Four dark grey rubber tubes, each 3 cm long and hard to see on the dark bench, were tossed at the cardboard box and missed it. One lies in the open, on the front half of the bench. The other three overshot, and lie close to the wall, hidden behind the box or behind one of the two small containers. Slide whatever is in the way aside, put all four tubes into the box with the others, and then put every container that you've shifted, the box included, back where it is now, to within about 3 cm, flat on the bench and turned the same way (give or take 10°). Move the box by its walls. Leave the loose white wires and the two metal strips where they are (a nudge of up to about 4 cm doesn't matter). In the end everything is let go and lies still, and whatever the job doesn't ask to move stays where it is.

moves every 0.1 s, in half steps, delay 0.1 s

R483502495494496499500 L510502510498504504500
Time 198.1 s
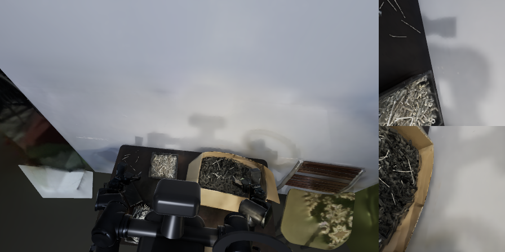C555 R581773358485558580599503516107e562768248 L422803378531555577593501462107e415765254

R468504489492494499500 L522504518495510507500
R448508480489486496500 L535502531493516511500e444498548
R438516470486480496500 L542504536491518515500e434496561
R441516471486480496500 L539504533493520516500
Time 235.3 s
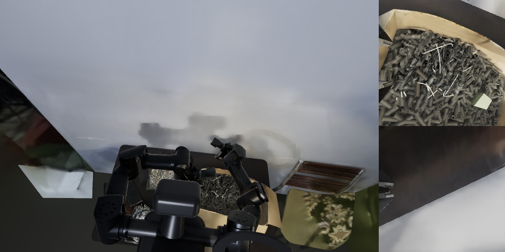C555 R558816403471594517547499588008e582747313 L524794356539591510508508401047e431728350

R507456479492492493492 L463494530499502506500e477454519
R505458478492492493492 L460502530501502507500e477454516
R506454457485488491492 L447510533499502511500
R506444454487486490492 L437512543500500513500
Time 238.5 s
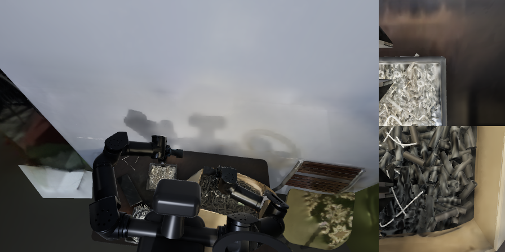C555 R559816358500600502522498597008e601742294 L467814392502600501494501400043e416709354

L486502508
L492502506
L497502503
hold
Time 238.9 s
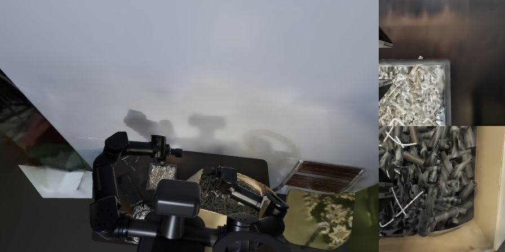C555 R559816358500600502522498597008e601742294 L465814393500600501494501400043e416709354

hold
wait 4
L500520500498500501488
L498540501500498500488
L497552497498498501483
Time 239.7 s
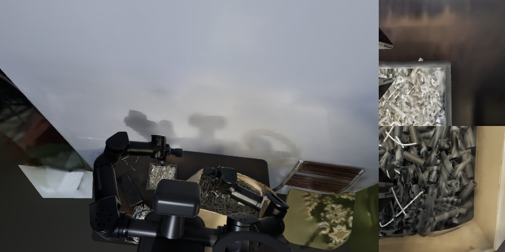C555 R559816358500600502522498597008e601742294 L465819394500600501494501400031e417712353

L497554497498498501488
L500540497500500500488
L499528496500500500493
R500500500500498500522 L500514497500500500484
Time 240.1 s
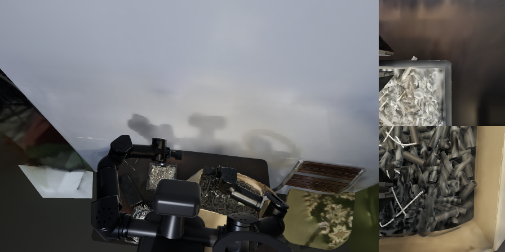C555 R558816358500600502522498598010e601742294 L465826394500600500495500400016e419716353

R500500500500498500522 L502506499500500500487
R501500502500500500518 L500502500500500500493
R503500500500500500505
hold
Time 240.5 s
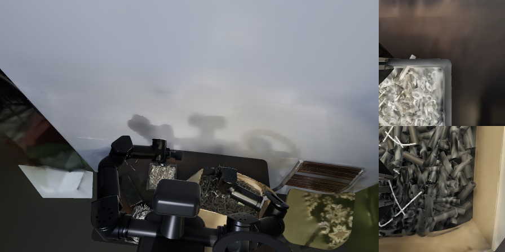C555 R558816358500600502522498598029e601742294 L465826393500600500495500400004e420717353

hold
hold
R501484502 L501498507
R505466503 L501496514
R510450510 L503496529
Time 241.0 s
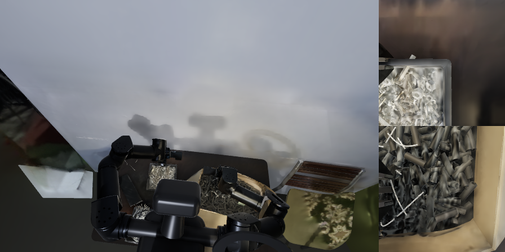C555 R559812358499600502522499598029e603740295 L465826394500600498495498400004e421717353

R514444514 L504494543
R522448524 L504494556
R528454531 L502494560
R535468541502500499508 L500494561
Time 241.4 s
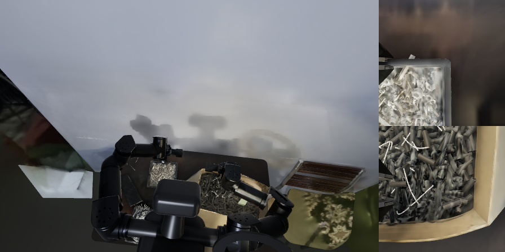C555 R563803362500600502521498598030e605736296 L466826402500600498494498400004e425718353

R538480544500498497508 L501494558
R527490530500500497506 L500494541e516516497
R520494525500500500506 L498494535e512516496
R519496523500500500505 L502496532
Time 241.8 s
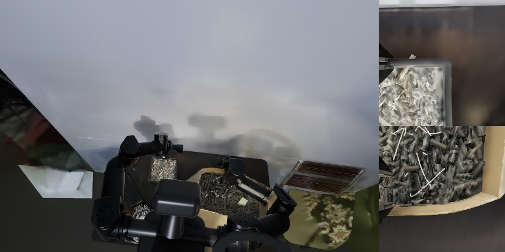C555 R568802368500600501520499598039e606734298 L466826408500600498494498400004e430721353

R521496527 L500496536
R515496522 L499494531
R508498514500498500500 L499494521
R506498511 L499494521
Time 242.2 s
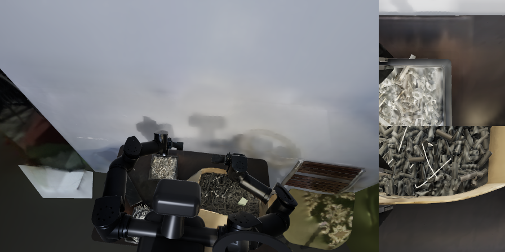C555 R571801371501600501520498598041e606733299 L467826411500600499494499400004e433722353

R506498511 L499494521
R507498512 L499494521
R506496513 L498494520
R506498511 L498496520
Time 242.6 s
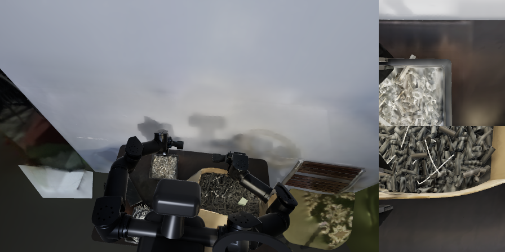C555 R573801372501600501520499598041e606733299 L467826413500600499494499400004e435723352

R506498511 L498496520
R505498509 L498496517
R501496507 L497496512
R498498504 L498494510e496508498
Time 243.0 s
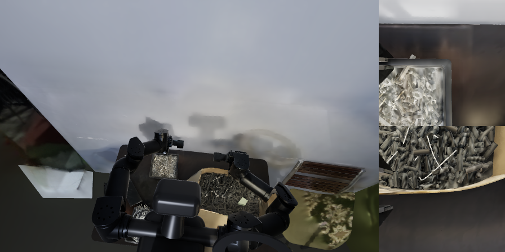C555 R574801374501600501520498598041e606733300 L467826415500600499495499400004e436724352

L498494510e495508497
L498496507
L498496507
L498496507
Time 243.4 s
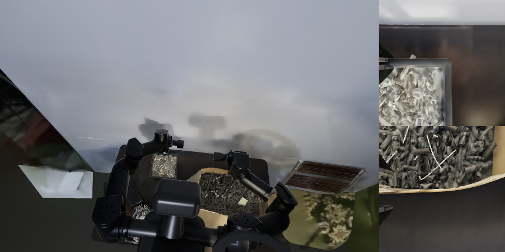C555 R574801374501600501520498598041e606733300 L467826415500600499494499400004e436725352

L498496507
L498496507
L498498504503498500519
L497500500503498500519
R500522500 L499484496500498500514
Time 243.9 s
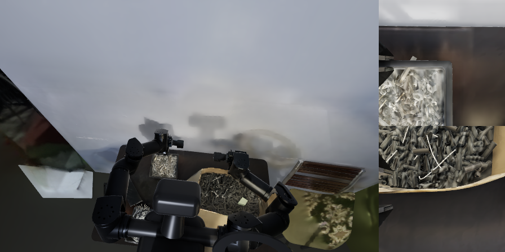C555 R574801374501600501520498598041e605733300 L466826415500600501495501400019e435724352

R501544502 L503468497
R502566496498500501487 L500448500
R503576495498500501487 L495442494
R502550493497500500491 L497460497
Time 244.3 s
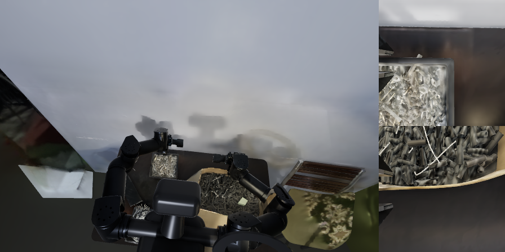C555 R574813375500600502519498598030e603736300 L465817414499600500495500400022e428719353

R501532494497500500488 L497458490
R498528501498500501489 L490446478e446472500
R501518504497500500489 L483434475e436466497
R501502507499500498495 L486440470
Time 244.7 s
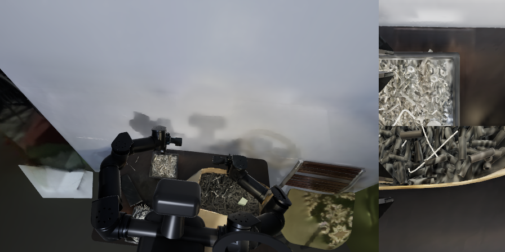C555 R574817375500600501520499598018e601738301 L463809410499600500496500400022e421713354

R501490514 L489450473
R501484517 L488456479
R503480526 L494474489
R505478535 L499488498
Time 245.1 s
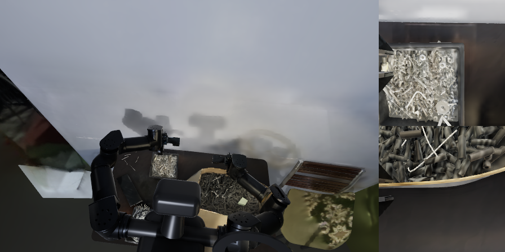C555 R574816376500600498520502598017e600738303 L460801406499600500495500400022e413709353

R505476545507500499500 L502496499
R506474552507500499495
R507474556507500499505
R508474558509500498500
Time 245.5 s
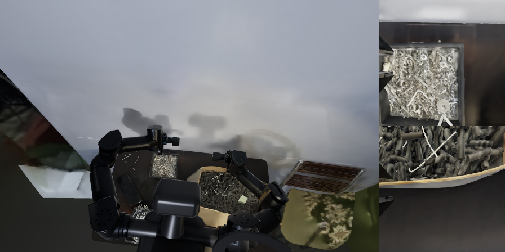C555 R574814382499600497519503598017e598737307 L461801405500600500495500400022e412708353

R508474558509502498500
R508474555507502497500
R507474556507500497500
R508474558509500498500
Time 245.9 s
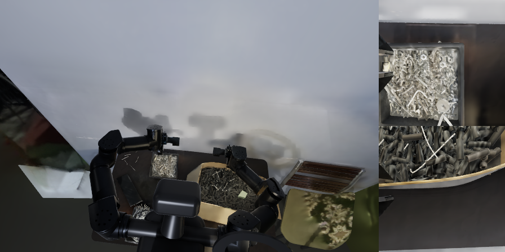C555 R575812389500600498519502598016e595736312 L461801405500600500495500400022e412708353

R509472557507500499500
R508472555507500499500
R507472556509500498500
R507474556507500497500
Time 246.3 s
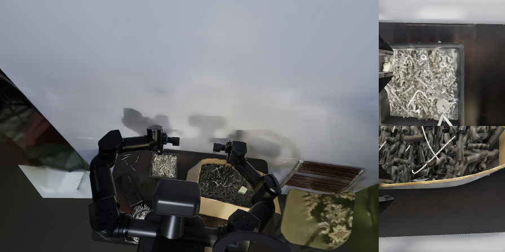C555 R576811396500600498519502598016e591735317 L461801405500600500495500400022e412708353

R505474555506500498500
R506474552507500499500
R504476540507502499500
R504478537506502498500
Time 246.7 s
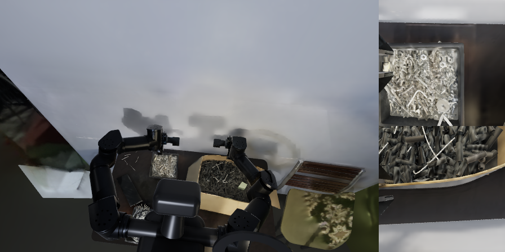C555 R576809401500600498519502598016e587733321 L461801405500600500495500400022e412708353

R503480536506500498500
R503480536509500498500
R503480533507500499500
R504482527507500499500
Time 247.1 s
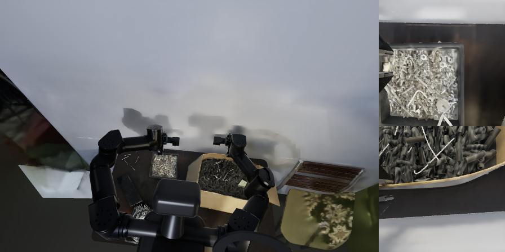C555 R576808404499600498520502598016e585732323 L461801405500600500495500400022e412708353

R503482526506500498500
R503482526506500498500
R503482529506500498500
R503482529507500499500
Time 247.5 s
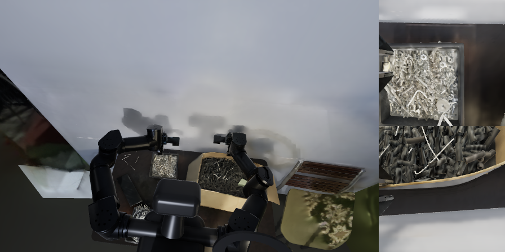C555 R577808406500600498520502598016e583732325 L461801405500600500495500400022e412708353

R503484523507500499500
R503486520506500498500
R502486519506500498500
R503486516507498499500
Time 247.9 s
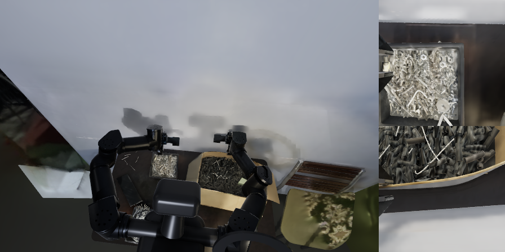C555 R577807407500600498520502598016e582731326 L461801405500600500495500400022e412708353

R503486516507498499500
R503488516506500498500
R503488516
R503488516
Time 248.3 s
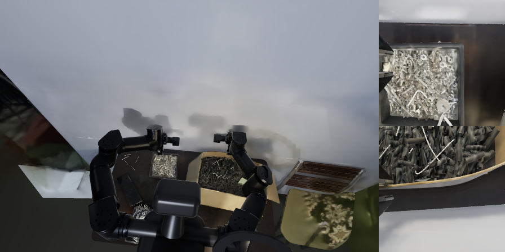C555 R577807407500600498520502598016e582731326 L461801405500600500495500400022e412708353

R503488516506500498500
R501488514506500498500
R501494507506500498524
R500500500506498498524
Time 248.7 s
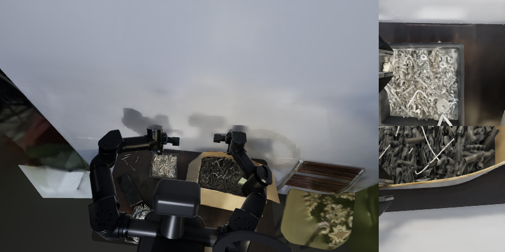C555 R577806408501600500520500598022e583731325 L461801405500600500495500400022e412708353

R499480493503498500516
R504460489500500500505
R504436489
R502428486
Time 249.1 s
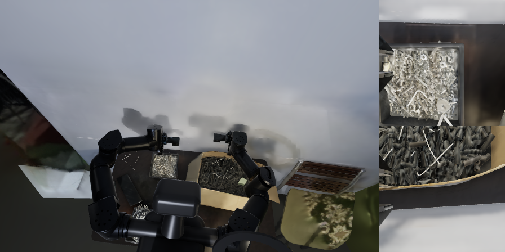C555 R576797406500600501519499598039e588729323 L461801405500600500495500400022e412708353

R501434482
R501440479
R503466488
R505488496
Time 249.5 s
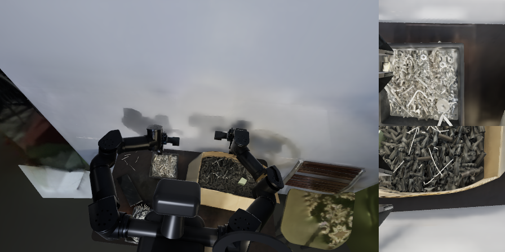C555 R576788403500600502519498598039e593727321 L461801405500600500495500400022e412708353

hold
hold
hold
hold
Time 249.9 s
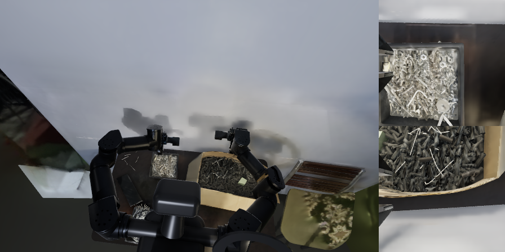C555 R576788403500600502519498598039e593726320 L461801405500600500495500400022e412708353

hold
hold
hold
hold
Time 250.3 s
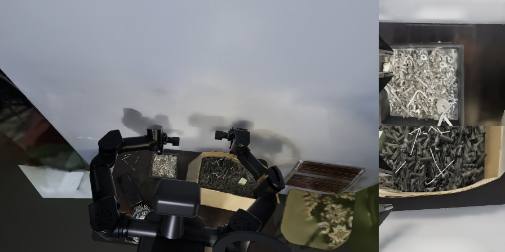C555 R576788403500600502519498598039e593726320 L461801405500600500495500400022e412708353

hold
hold
hold
hold
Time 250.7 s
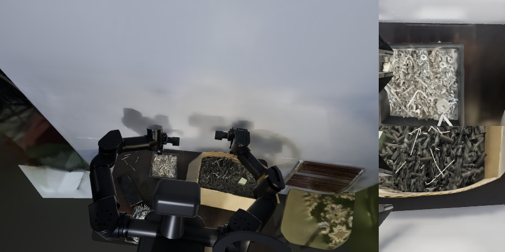C555 R576788403500600502519498598039e593727320 L461801405500600500495500400022e412708353

hold
hold
hold
hold
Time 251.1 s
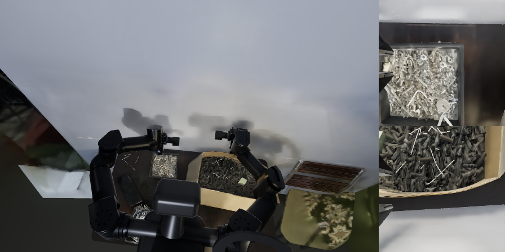C555 R576788403500600502519498598039e593727320 L461801405500600500495500400022e412708353

done
